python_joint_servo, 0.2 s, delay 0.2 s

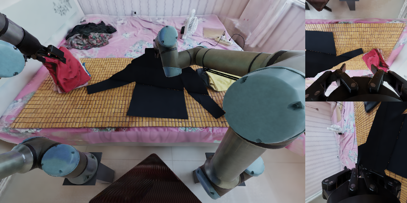R joints 114 -78 103 -166 -103 -67, 618 -22 328, 78 11 -62, -63 12 -77, 9. L joints 73 -127 112 -102 -83 -14, 367 442 415, 47 -1 -88, 1 100 0, 88. Camera -112 1 759, 59 1 -81, 0 -100 0
right.servo_j([1.993, -1.359, 1.792, -2.906, -1.791, -1.176])
right.gripper.move(0.009)
left.servo_j([1.274, -2.218, 1.954, -1.789, -1.449, -0.242])
left.gripper.move(0.088)

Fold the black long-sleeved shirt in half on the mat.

right.servo_j([2.170, -1.502, 2.010, -3.008, -1.956, -1.096])
right.gripper.move(0.000)
